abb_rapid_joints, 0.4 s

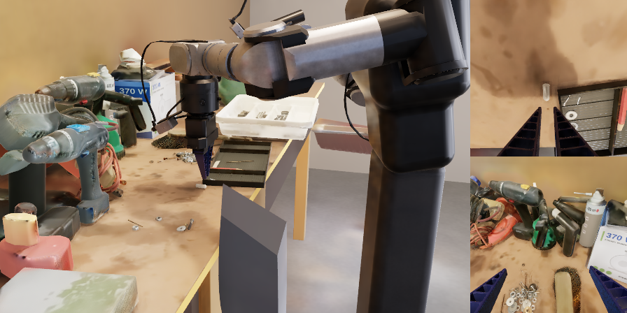R joints 5 -38 -29 -136 -60 56 -95, 438 -317 229, 92 26 -28, 28 -96 1, 103. L joints -86 23 -65 -63 79 89 43, 417 5 38, 0 -1 -100, -20 -98 1, 18. Camera 289 1148 459, 5 -95 -31, -100 -5 0
T_ROB_R: MoveAbsJ [4.8,-37.8,-29.1,-136.1,-59.8,55.8,-95.3], vmax, fine, tool0;
T_ROB_R: g_MoveTo 103.4;
T_ROB_L: MoveAbsJ [-85.8,23.2,-65.2,-62.9,78.6,88.6,43.1], vmax, fine, tool0;
T_ROB_L: g_MoveTo 17.6;

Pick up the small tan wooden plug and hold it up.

T_ROB_L: MoveAbsJ [-85.7,22.5,-65.8,-61.7,78.1,88.2,44.0], vmax, fine, tool0;
T_ROB_L: g_MoveTo 18.5;
